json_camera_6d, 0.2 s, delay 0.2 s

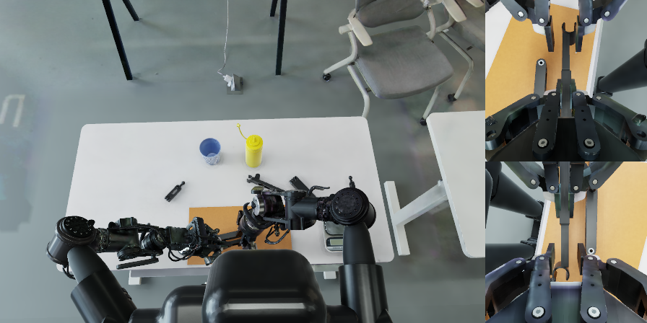R -7 255 1142, -28 52 80, -23 -85 47, 31. L -64 278 1152, 66 21 72, 23 85 -47, 12. Camera 1272, -1 -41 -91
{"right": {"position": [-0.007, 0.255, 1.142], "rotation": [-0.932, 0.050, -0.359, -0.228, -0.851, 0.473], "gripper": 0.031}, "left": {"position": [-0.064, 0.278, 1.152], "rotation": [0.711, -0.476, -0.518, 0.230, 0.853, -0.469], "gripper": 0.012}}

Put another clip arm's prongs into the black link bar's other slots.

{"right": {"position": [-0.012, 0.267, 1.158], "rotation": [-0.932, 0.051, -0.359, -0.228, -0.852, 0.472], "gripper": 0.000}, "left": {"position": [-0.064, 0.278, 1.152], "rotation": [0.711, -0.477, -0.517, 0.230, 0.853, -0.469], "gripper": 0.000}}
